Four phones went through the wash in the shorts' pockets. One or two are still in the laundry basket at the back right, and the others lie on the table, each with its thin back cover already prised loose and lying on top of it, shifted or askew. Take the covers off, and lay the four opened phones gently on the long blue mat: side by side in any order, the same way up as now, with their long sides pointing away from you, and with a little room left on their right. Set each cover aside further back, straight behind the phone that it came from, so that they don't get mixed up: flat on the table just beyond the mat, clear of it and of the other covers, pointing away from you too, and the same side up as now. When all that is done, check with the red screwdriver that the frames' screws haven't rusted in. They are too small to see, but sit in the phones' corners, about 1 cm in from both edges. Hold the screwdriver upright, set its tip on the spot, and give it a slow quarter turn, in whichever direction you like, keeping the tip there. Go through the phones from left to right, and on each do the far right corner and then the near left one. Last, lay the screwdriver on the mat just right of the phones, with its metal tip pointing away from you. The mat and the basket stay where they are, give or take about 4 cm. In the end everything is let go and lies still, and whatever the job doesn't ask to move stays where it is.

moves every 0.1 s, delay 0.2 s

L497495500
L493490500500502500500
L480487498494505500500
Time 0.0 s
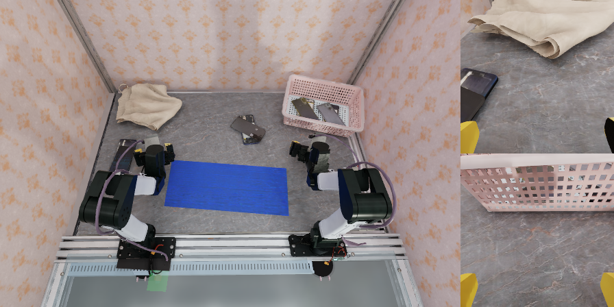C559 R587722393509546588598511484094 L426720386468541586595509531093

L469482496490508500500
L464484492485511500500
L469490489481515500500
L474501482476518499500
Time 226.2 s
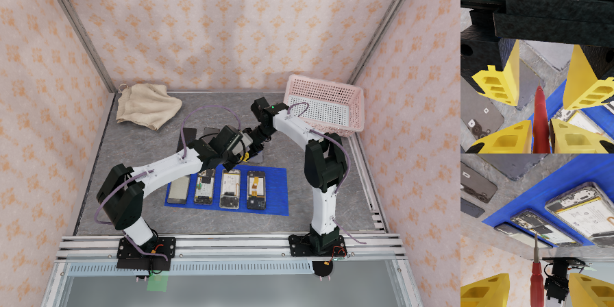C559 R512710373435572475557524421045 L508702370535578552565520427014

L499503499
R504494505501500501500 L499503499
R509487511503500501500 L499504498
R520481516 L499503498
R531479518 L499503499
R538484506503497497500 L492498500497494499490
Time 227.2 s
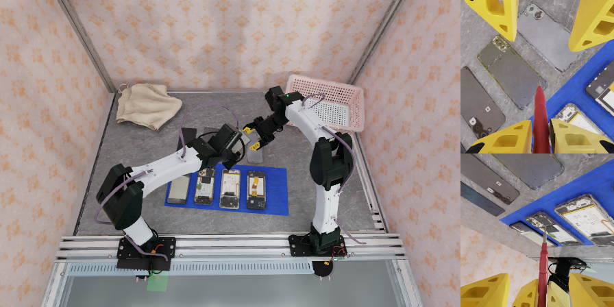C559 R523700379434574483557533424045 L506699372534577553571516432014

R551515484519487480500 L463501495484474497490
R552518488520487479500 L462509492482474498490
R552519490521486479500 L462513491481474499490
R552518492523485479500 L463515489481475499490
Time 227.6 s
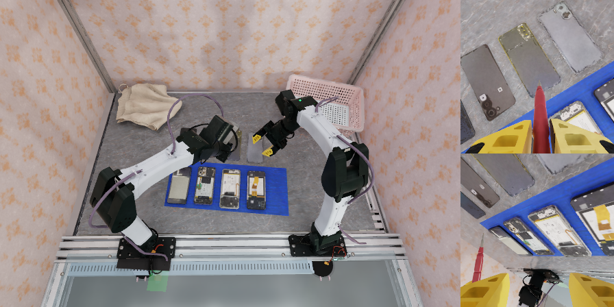C559 R535700372446584490568537437045 L497695374527580553587504450014

R552516495524485479500 L464515489481475500490
R551514497524485479500 L466516489480475500490
R551513499524485479500 L466518489480475501490
R551513500524485478500 L466521488479475501490
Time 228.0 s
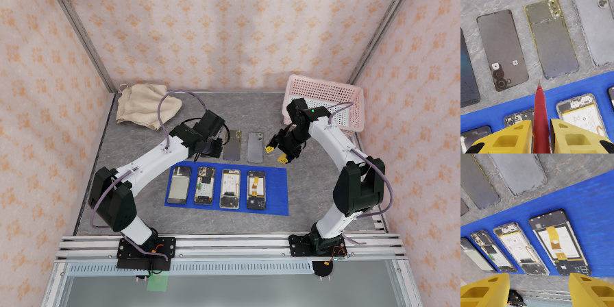C559 R549702367460592502581536453045 L487696373518587547596495473014

R550512500523485478500 L466525486478475502490
R550511500523485477500 L466526486477475502490
R550510501523486477500 L467525485477475502490
R549509501523486476500 L467523485477474501490
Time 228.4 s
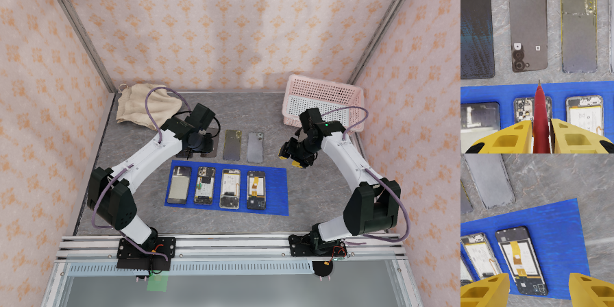C559 R560704364471594516589532469045 L479697374512591540599488495014

R547508502523486476500 L468522483477475501490
R536505506517489481500 L476521483481482502490
R533504507515491482500 L480526482481484503490
R530504509514492483500 L483530482481486504490
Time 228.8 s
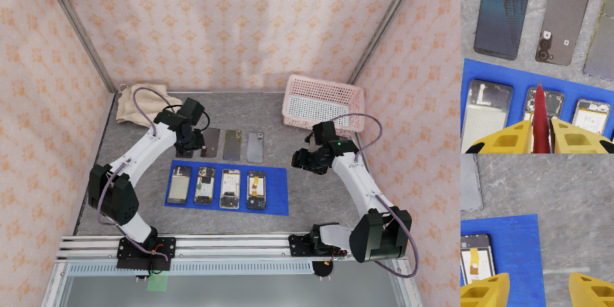C559 R572706360483593532596522485045 L470698373508595531597485521014

R530506505513493483500 L482533482480487504490
R526503505512494485500 L483530483482489504490
R521502508509495487500 L486528482484492504490
R517504509506497489500 L489527481485494504490
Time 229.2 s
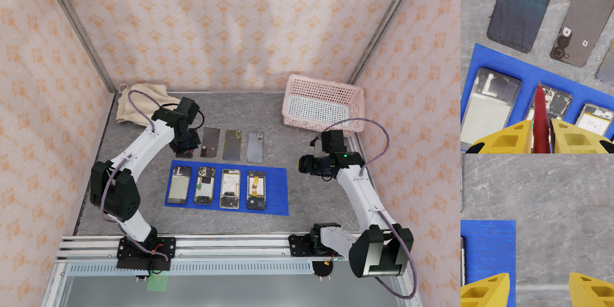C559 R580706359491590544599512496045 L465702373506597523592486537014

R515505508504498490500 L490529480485495505490
R514506507504499491500 L489532479484495505490
R514505506504499492500 L488534479484495506490
R514505506504500492500 L488534478484496506490
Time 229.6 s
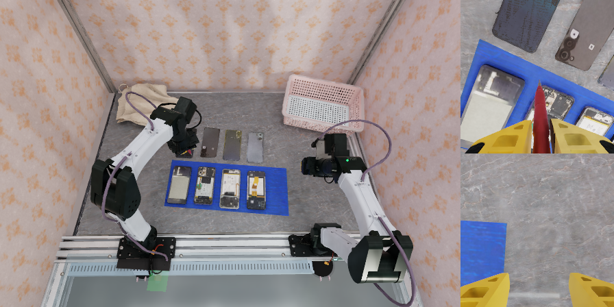C559 R581707359493588546600508500045 L464703373506598521590486541014

R513504507504500493500 L489531479485496506490
R511504507503500493500 L491528480486497505490
R511503507503501494500 L492525481487498505490
R510503507503501494500 L492524481487499505490
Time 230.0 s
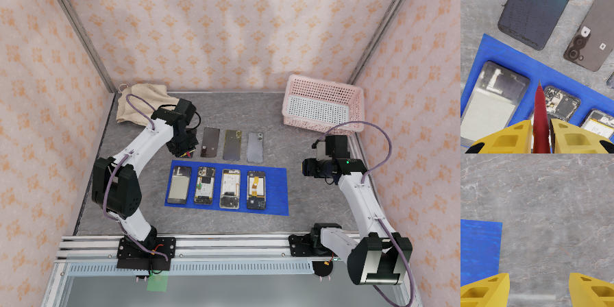C559 R582707359494588547600506501045 L463705372505598518589487544014

R510503506502501494500 L492524481487499505490
R510503506502501494500 L492524481487499505490
R510503506502501494500 L492524481487499505490
R510503506502502494500 L492524481487499505490
R510503506502502494500 L492524481487499506490
R510503506502502494500 L492524481488499506490
R510503506502502495500 L492524481488499506490
